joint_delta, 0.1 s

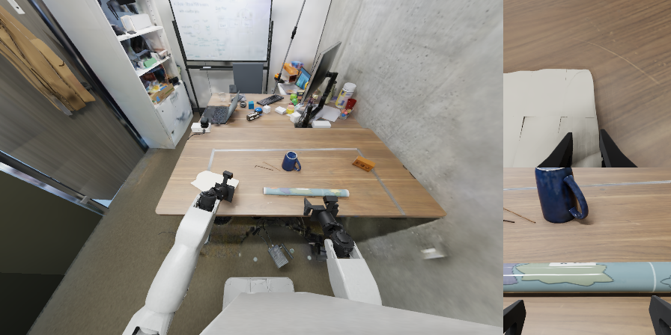R joints 30 -3 -2 125 -5 -25 0, 453 -241 94, 94 1 -34, 0 -100 -3, 89. L joints -6 20 -11 -111 11 52 12, 550 163 45, 67 -32 -67, -41 -91 2, 20. Torso joints -205. Camera 159 60 699, 63 -1 -78, 0 -100 0

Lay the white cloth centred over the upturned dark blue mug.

R497500500500500497500500 L523512501488507516507480
